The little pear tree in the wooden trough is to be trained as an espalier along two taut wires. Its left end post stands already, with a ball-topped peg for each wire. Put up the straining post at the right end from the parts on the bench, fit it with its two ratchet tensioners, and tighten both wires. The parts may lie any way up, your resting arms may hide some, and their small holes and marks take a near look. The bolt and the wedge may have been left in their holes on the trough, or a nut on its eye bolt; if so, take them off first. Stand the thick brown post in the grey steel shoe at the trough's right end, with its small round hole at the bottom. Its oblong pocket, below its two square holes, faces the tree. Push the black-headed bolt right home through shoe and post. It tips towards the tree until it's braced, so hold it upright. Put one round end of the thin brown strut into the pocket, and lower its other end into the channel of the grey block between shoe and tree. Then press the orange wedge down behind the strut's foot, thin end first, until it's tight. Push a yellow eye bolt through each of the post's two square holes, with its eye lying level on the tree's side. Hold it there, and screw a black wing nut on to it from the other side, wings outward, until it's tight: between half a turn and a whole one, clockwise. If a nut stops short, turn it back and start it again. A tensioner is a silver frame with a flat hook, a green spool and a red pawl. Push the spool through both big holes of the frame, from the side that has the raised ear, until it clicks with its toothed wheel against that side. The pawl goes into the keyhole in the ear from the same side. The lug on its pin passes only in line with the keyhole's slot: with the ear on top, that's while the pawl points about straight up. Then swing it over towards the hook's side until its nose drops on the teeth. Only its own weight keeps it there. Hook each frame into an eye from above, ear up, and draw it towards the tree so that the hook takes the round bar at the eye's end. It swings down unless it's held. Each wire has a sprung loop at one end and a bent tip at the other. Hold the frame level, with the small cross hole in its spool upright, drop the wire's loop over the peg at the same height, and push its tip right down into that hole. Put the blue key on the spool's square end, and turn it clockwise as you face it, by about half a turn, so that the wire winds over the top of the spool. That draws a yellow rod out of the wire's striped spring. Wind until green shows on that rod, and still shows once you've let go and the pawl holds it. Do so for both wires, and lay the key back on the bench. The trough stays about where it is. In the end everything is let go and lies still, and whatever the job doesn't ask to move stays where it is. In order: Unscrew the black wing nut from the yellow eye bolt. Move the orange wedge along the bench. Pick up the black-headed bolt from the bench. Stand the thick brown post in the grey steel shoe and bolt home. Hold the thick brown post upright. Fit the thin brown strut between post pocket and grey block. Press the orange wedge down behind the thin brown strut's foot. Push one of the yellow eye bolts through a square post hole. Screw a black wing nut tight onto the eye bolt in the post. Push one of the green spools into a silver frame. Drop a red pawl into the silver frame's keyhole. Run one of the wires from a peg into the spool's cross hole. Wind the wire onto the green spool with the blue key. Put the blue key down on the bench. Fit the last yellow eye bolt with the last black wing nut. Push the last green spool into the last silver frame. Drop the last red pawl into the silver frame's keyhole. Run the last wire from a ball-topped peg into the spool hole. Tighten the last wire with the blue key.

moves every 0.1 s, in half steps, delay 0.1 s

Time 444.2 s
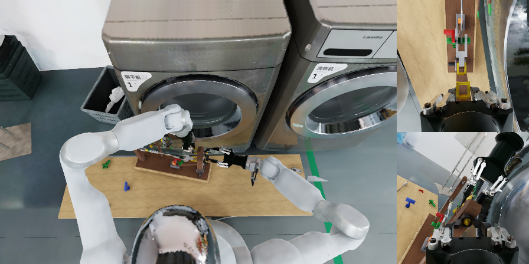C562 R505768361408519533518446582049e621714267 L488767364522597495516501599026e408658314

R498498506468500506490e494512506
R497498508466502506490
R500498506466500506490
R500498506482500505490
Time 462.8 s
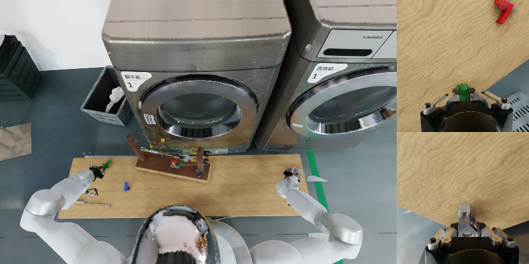C562 R638841361545572553426497567032e620721260 L348841369501583556416470546012e362703280

R486484503501520522490
R486488503500522524490
R484492503500524528490
R488492503500524528490
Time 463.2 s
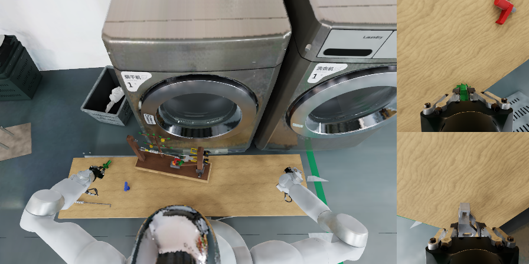C562 R635839360538581544441484579032e622719259 L347841369501583556416470546012e362703280

R490492503500524526490
R492492501500524526490
R490492503500524526490
R492494501500524526490
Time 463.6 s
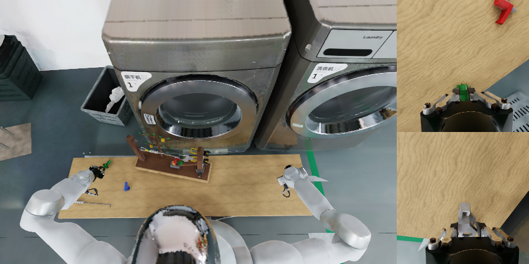C562 R632838360528588538461475588032e622718259 L347841369501583556416470546012e362703280

R490496499500524526490
R492496499500526526490
R492494499500526526490
R492496499500524526490
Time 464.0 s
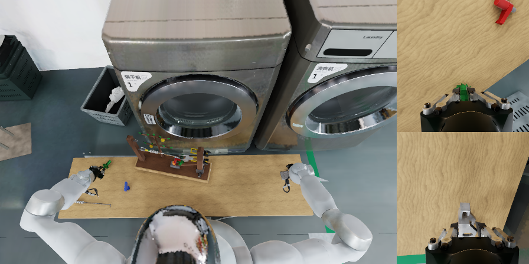C562 R629838359516593533484469594032e622718258 L347841369501583556416470546012e362703280

R492496499498524526490
R492496499498524526490
R488496501500524526490
R486498497500524528490
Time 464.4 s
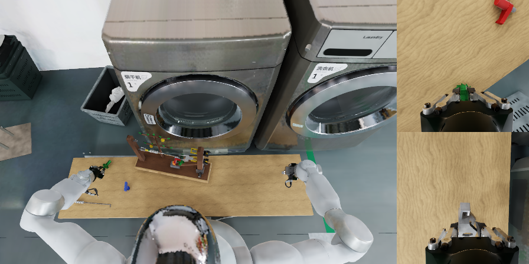C562 R626838358503595530507469595032e622719258 L347841369501583556416470546012e362703280

R488498499500524528490
R490498499498526526490
R488498499498526526490
R486498499500524528490
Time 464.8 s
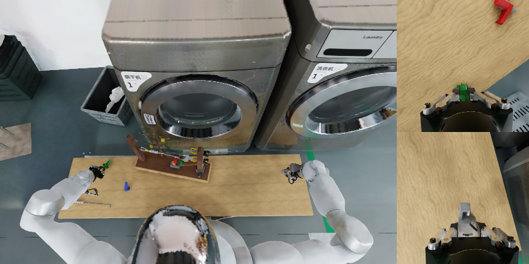C562 R623837357489595530531474592032e622720257 L347841369501583556416470546012e362703280

R488500499500524528490
R490500499498524526490
R488498499498524526490
R486498499500526528490
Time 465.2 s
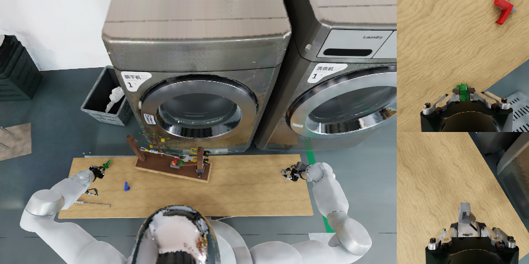C562 R620837357477592532549482586032e621722256 L347841369501583556416470546012e362703280

R486500497500526528490
R488500497500524526490
R488498499500524526490
R486498499498524528490
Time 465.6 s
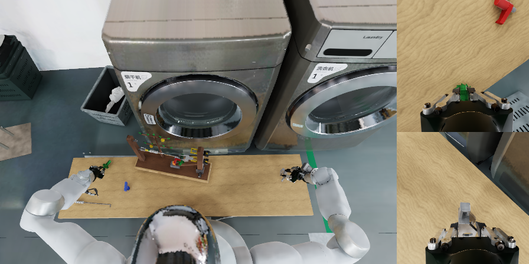C562 R617837356465586538566494575032e620724254 L347841369501583556416470546012e362703280

R486500497498524528490
R486500497498526528490
R488502497498526526490
R486500499500524526490
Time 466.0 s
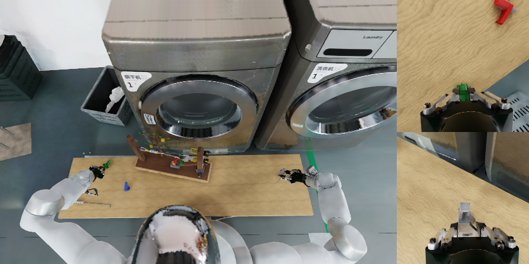C562 R614836356455577545580512559032e619728252 L347841369501583556416470546012e362703280

R486504497500520524490
R490508497499516520490
R494514500499512512490
R496518502500506506490
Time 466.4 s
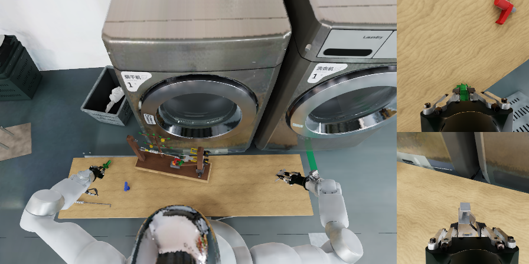C562 R612837355450571550583523550032e617731251 L347841369501583556416470546012e362703280

R496516500500504504490
R496512502
R498514502
R498514502
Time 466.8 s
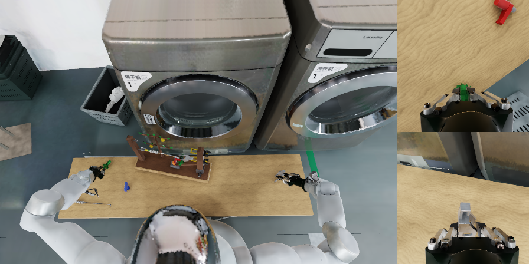C562 R612840355450570551584525548032e616734252 L347841369501583556416470546012e362703280

R496512502
R496508500
R496504502
hold
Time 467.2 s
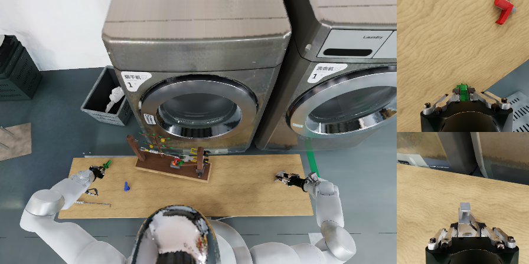C562 R612842355450570551584525547032e615735253 L347841369501583556416470546012e362703280

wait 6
R498504498
R500506498
R500508500
R500500500
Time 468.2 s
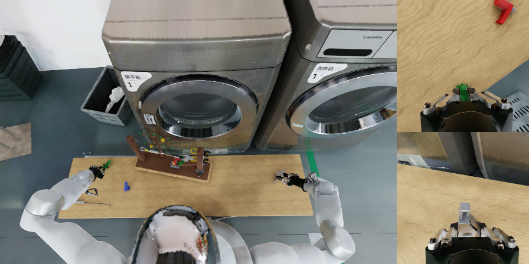C562 R611842356450570551584525548032e614735253 L347841369501583556416470546012e362703280

R500500500
R500498498
R502498498
R502500500500500500514
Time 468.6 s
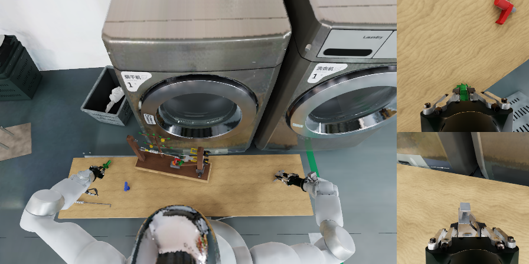C562 R611842356450570551584525548032e614735253 L347841369501583556416470546012e362703280

R504500500502500500512
R504498500502500500510
hold
hold
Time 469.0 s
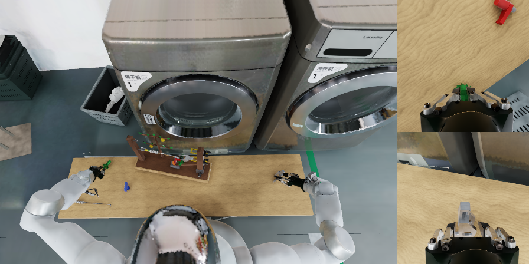C562 R611842355450570551584525548043e615735253 L347841369501583556416470546012e362703280

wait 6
R509482493
R517462485498498498500
R519452491499494492500
R512448503501490488500
